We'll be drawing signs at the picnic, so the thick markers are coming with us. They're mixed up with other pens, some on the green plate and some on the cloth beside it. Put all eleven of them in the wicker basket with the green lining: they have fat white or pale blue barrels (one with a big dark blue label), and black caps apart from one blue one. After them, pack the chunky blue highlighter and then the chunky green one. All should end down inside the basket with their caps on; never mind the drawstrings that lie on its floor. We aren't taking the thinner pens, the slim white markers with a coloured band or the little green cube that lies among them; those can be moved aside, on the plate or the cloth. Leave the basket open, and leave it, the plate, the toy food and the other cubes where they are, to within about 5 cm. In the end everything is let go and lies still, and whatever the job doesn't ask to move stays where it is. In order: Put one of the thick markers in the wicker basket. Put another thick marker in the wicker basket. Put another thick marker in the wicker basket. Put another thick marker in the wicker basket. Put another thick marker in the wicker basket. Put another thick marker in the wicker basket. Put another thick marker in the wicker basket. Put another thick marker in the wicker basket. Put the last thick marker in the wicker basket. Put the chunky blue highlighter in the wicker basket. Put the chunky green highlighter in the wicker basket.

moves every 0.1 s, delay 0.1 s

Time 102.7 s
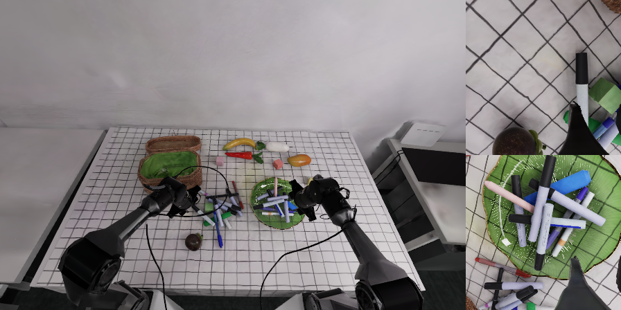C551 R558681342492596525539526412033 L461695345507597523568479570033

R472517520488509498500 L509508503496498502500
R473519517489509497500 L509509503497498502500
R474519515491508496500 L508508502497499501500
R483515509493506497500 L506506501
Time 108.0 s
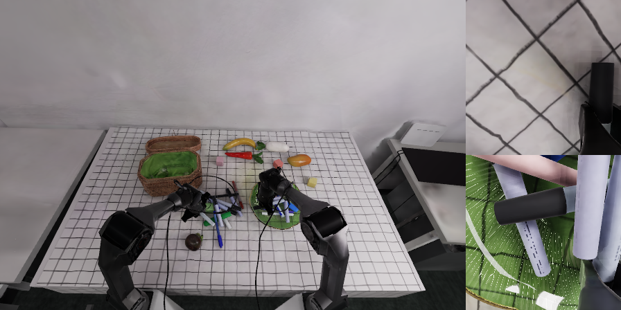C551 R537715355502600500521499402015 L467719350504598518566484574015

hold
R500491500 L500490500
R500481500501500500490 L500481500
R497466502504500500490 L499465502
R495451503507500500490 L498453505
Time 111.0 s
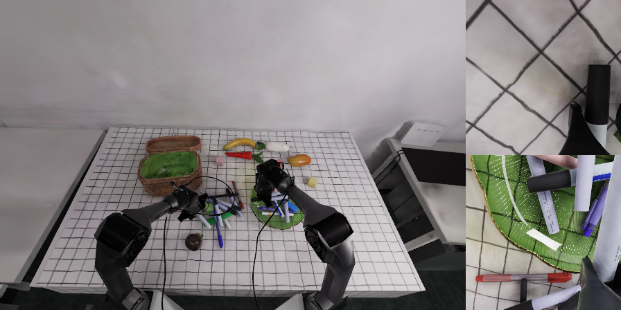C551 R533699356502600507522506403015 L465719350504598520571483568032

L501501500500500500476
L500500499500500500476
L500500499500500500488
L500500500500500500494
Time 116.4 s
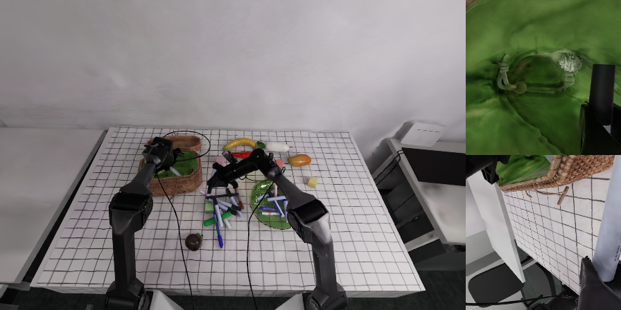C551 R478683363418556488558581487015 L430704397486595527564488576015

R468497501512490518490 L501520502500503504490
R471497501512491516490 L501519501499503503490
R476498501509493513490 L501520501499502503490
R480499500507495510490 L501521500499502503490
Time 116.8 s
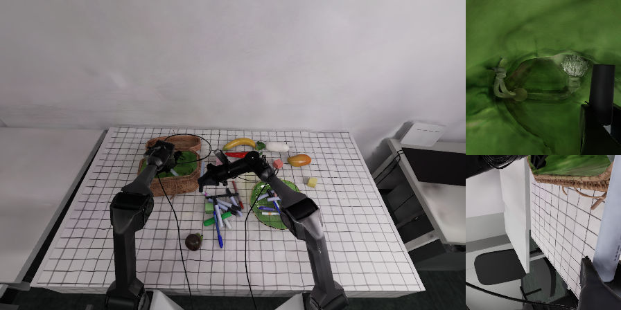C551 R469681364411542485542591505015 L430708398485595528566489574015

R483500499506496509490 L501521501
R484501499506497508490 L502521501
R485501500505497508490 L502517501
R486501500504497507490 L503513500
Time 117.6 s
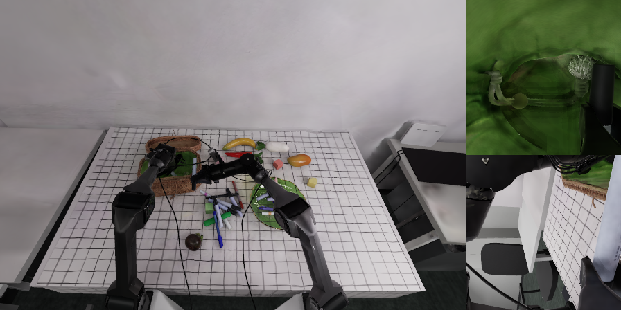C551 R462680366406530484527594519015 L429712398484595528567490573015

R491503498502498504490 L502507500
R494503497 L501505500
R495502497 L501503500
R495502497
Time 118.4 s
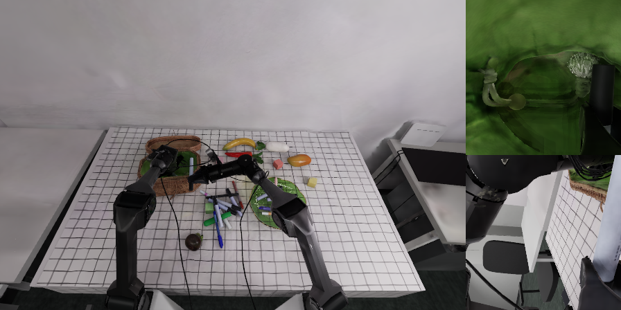C551 R460680366405527484523595522015 L430714398483595527568491573015

hold
hold
hold
hold
L500500500500500500517
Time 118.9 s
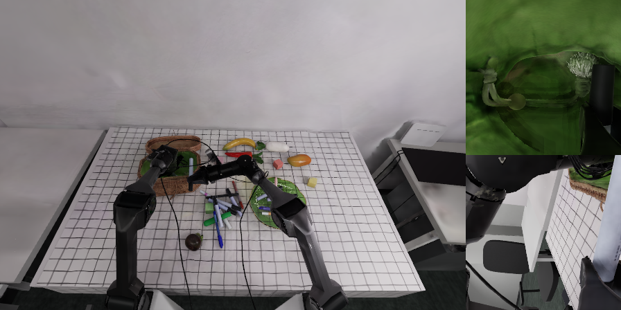C551 R459680366405527483523595522015 L430714398483595527568491573015

L500500500500500500517
L502487499499504499512
L503473498498508499500
L507459495498515496500
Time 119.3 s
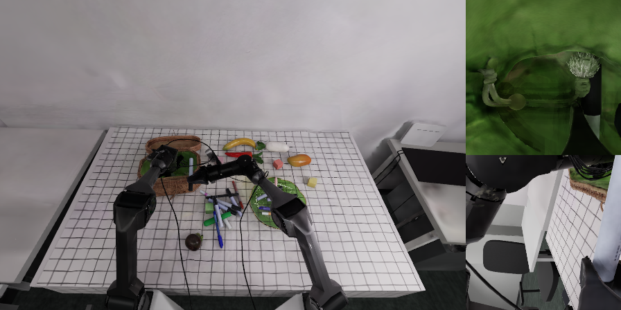C551 R459680366405527484523595522015 L430714398483595527569492572031

L510448493498519493500
L513444488500522491507
L513445485501522490507
L515448482503522489509
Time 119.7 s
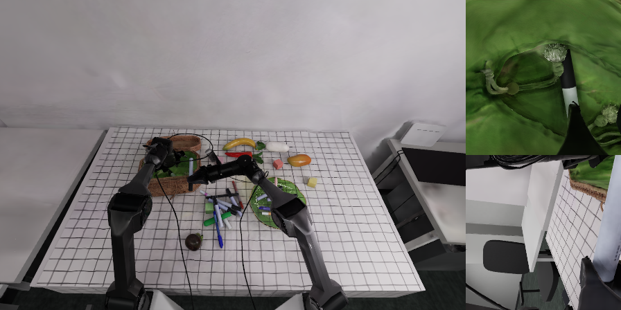C551 R459680366405527484523595522015 L434700396495596527582489557035

L517451479504522488507
L519454478505521488509
L520457476505521488506
L522460476506520488508
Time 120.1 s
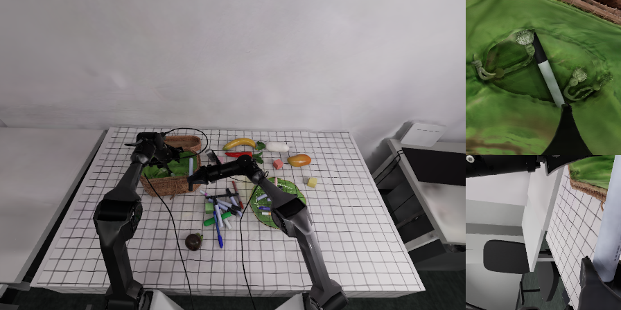C551 R459680365405527483523595522015 L439686390513595530590476536047

L524462477507520488505
L527466479507519489500
L531469481508519489500
L534478486506517490500
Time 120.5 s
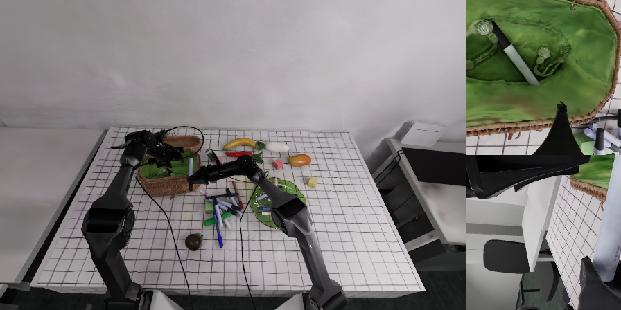C551 R459680365405527483523595522015 L447675384531590531592463515053

L535487491505515491500
L526492495503511494500
L519498498502507496500
L513504502502503497500
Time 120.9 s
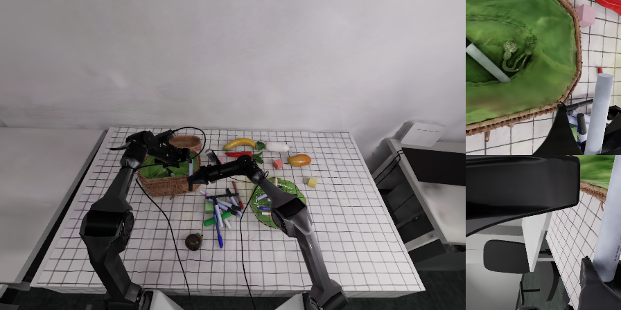C551 R459680365405527483523595522015 L455672381541586530590456501053

L511507504501502498500
L510508505
L509507504
L508507504
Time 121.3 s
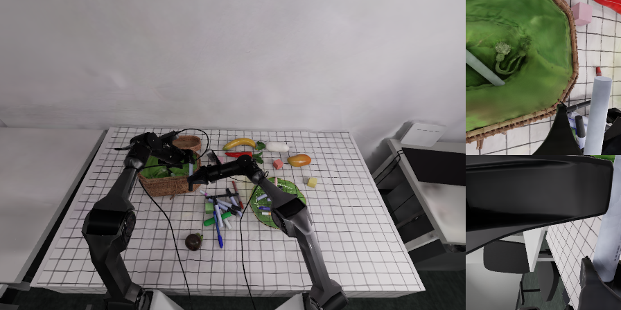C551 R459680365405527483523595522015 L458675382542586529590456500053

L508507504
L508507504
L507505503
L507504503
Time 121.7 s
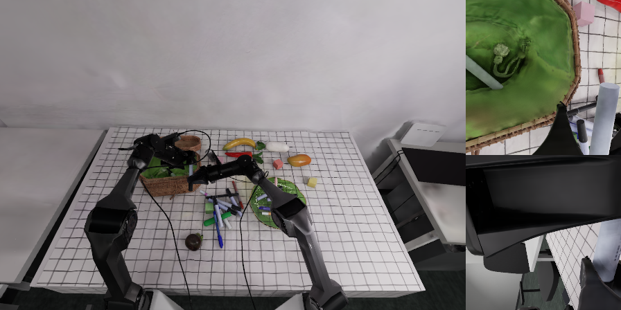C551 R459680365405527483523595522015 L459678383542586529590456500053

L508504503
L508504503
L506502502501501498460
L505501501501501498460
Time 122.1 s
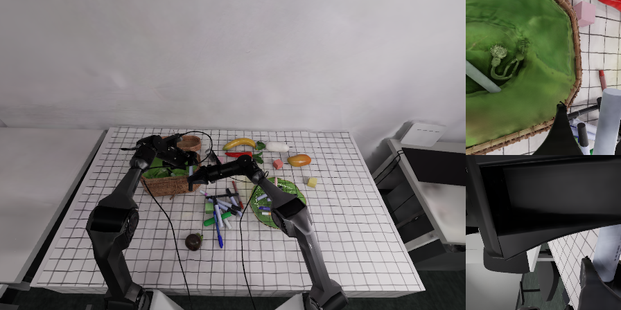C551 R459680365405527483523595522015 L460680384542586529590456500046

L504499501501501498470
L503499501501501498489
L501499501501500498493
L501498501501500498494
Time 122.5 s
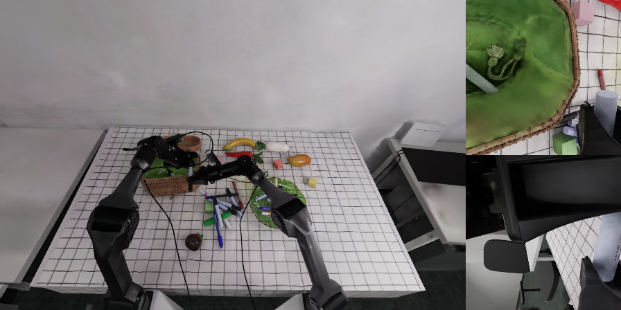C551 R459681365405527483523595521015 L461680384543586529590456499015

L501498501501501498494
L501498501
L501498501
L501498501
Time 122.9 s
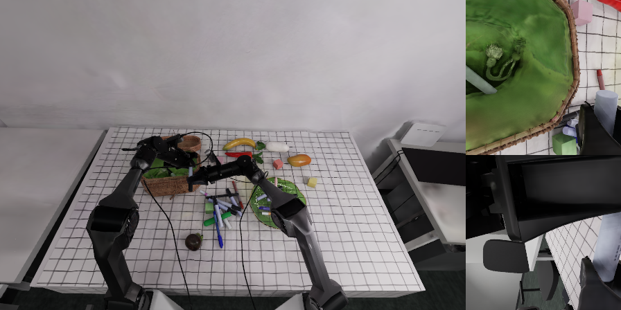C551 R459681365405527483523595521015 L461680384544585529589455498015

L500498501
hold
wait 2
R500499500500500500516
R500500500500500500516
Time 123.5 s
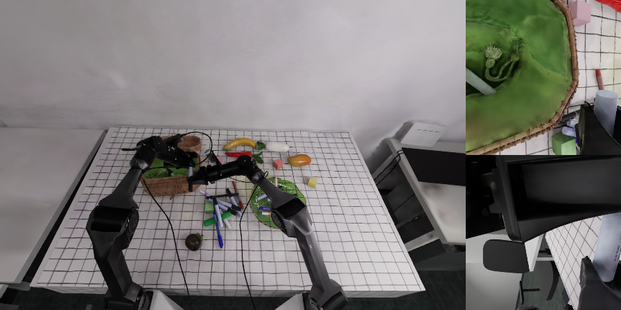C551 R459681365405527483523595522017 L461680384545585529589454498015

R512498501502500498511 L492497504502502504490
R525497503504500497500 L482495507504505508490
R538499504510499493500 L476493509507509513490
R545505504515498489500 L472494509507512517490
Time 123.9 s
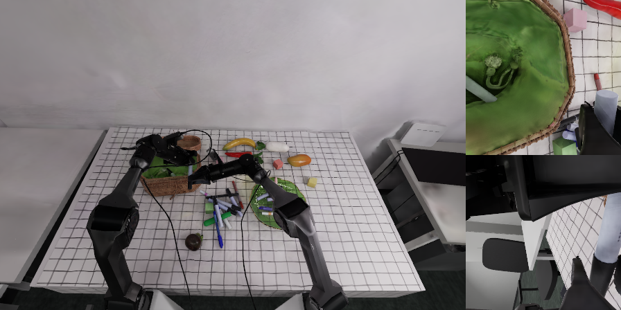C551 R463678365405528484523594525029 L460678386544584532590456493015

R546510502518497486500 L473494510507513520490
R545512500519495485500 L474495511507513521490
R543514499519494484500 L476496511507512521490
R542514499519494484500 L477497512507512522490
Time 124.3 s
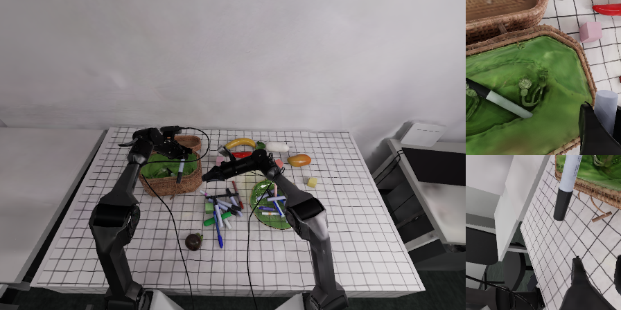C551 R476677365410542487533583545029 L453674391533587536594475477015

R541515498519494484500 L478499513506512522490
R540515498518493483500 L480501514505512522490
R539514499518493483500 L482506514503513523490
R540514500518492483500 L483510514502512523490
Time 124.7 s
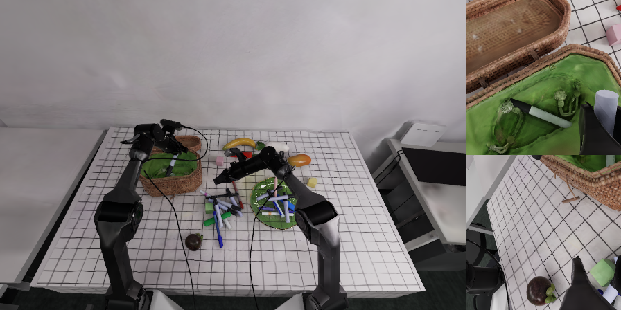C551 R488678364419558491540565565029 L446673397519589542593498463015

R540514500517492483500 L483520513501511523490
R540514500517491483500 L483528511499510523490
R540515499516491482500 L486535507499507519490
R540514499515490482500 L488540504499505516490
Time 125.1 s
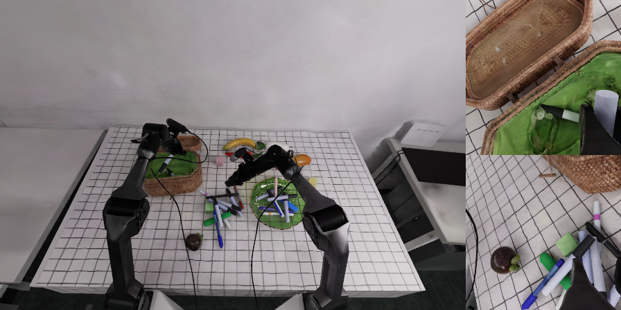C551 R499679363431572497541543580029 L442679401504591542585518451015

R540514499515490481500 L490543501499502513490
R541513500514489481500 L492542500499501511490
R541513499513489481500 L493542501500500509490
R541513500513488481500 L494542502501499507490
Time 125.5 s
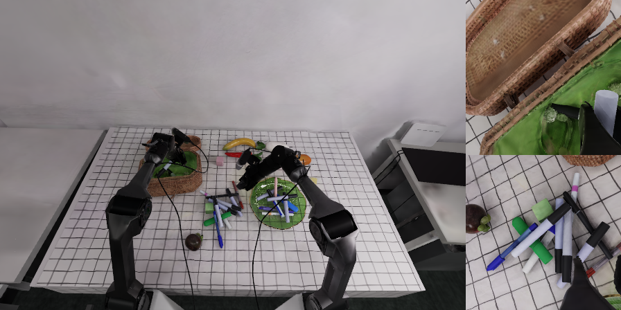C551 R510680362445584503536520591029 L439692402495591541580528448015

R542513499512488480500 L495534502501499506490
R542513500511488480500 L496527502501499505490
R542512500510487480500 L497519501501499504490
R543512500509487480500 L498514500501499503490
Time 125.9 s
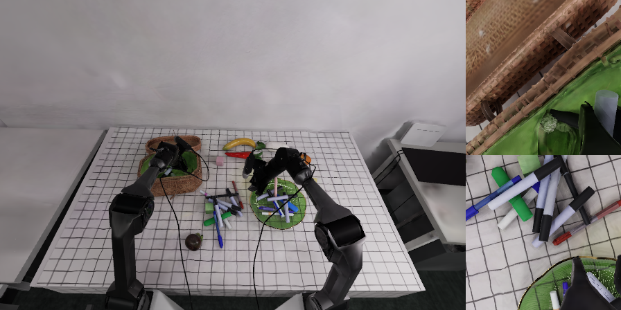C551 R522682361462592509523501597029 L438703402490590542579532448015

R543512500508487479500 L499513500501500503490
R544513500507487479500 L499513499501500503490
R545514500506486478500 L499514499500500503490
R546514500506486478500 L499514499
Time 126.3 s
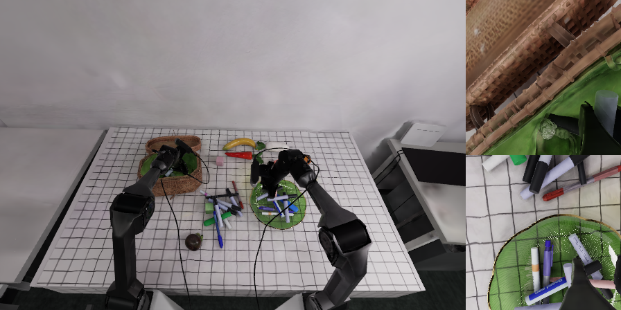C551 R533684360480597513505488599029 L438707403489590543579534449015

R534511501504491484500 L499510499
R530511502503493487500 L500510499
R528511503502494488500 L500510499500500503490
R522510503502496491500 L500509498
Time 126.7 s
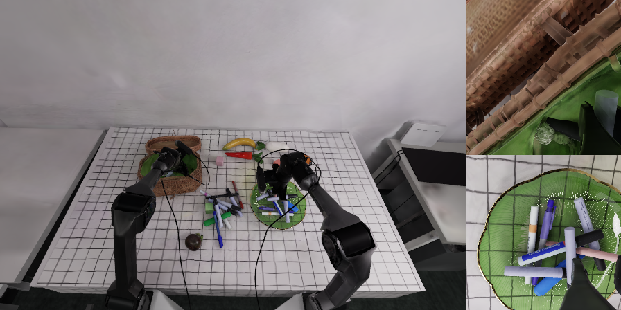C551 R543686359494599514490485598029 L437710403489590543579534449015

R519509504502497493500 L500507498
R517509505502498494500 L500504498
R517509505503498494500 L500503498
R517510505503498494500 L500503498
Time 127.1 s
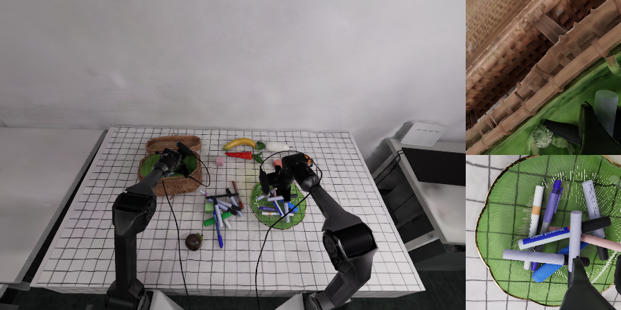C551 R547688358499599514484486598029 L438711403488589543579535449015

R516510505502499495500 L499503498
R515510506502499496500 L499502498
R513509505502500496500
R512510505501500497500
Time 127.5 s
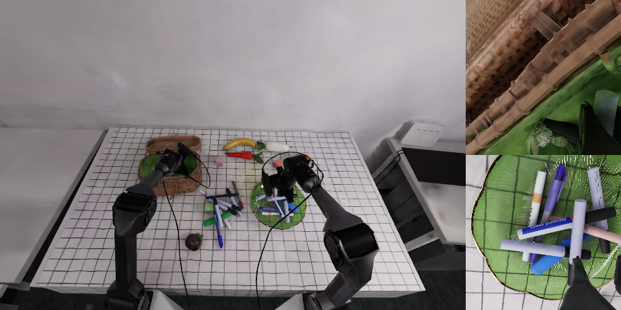C551 R551689359502599515482485597029 L437712403487589543578536449015

R512511505
R511511505
R509510504
R507509503
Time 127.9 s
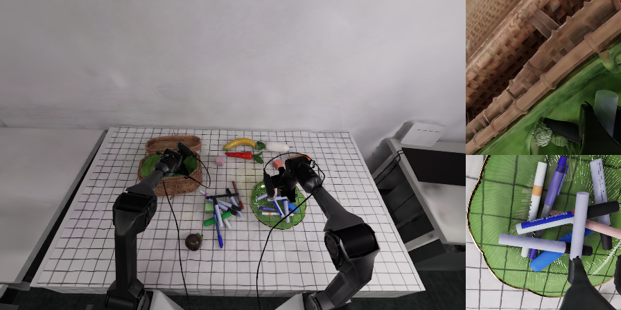C551 R553691359503599516481485597029 L437712403487589543578536449015

R506508503
R506507503
R505507503
R505507503
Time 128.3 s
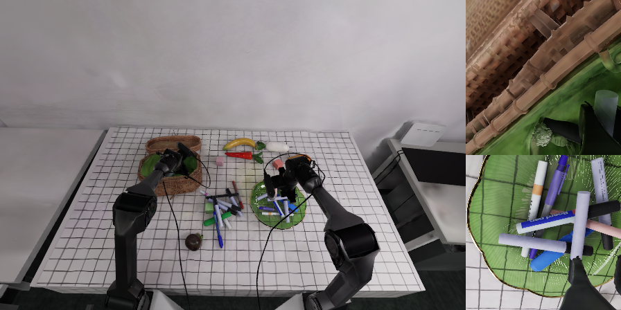C551 R553691359503599516481485597029 L437712403487589543578536449015

R505506503
R504505502
R502504501
R501503500
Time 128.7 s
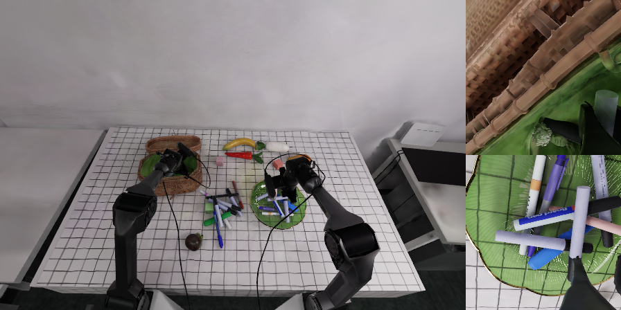C551 R554692360504598517481484597029 L437712403487589543578536449015

hold
hold
hold
hold
R500511502 L500500500500500500517
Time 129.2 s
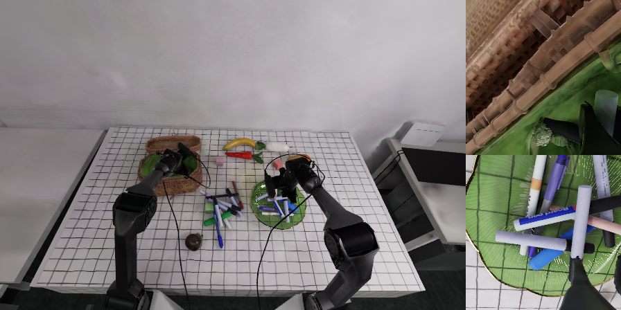C551 R554693360504599516481485597029 L437712403487589543578536449015

R501523505 L500500501500500500517
R502533507 L500486499499498498512
R502537508501500499500 L500471497498496497500
R501531507 L503459493498492495500
